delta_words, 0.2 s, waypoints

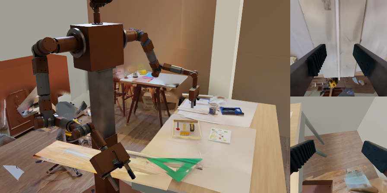R -88 726 912, 57 67 -49, -66 1 -75, 88. L 415 826 2042, 0 100 1, -46 1 -89, 50. Base. Camera 873, 0 34 94, 100 0 0

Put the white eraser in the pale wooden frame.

R up 1 tipaway 0 L up 11 tipaway 0 open 1 B500500500
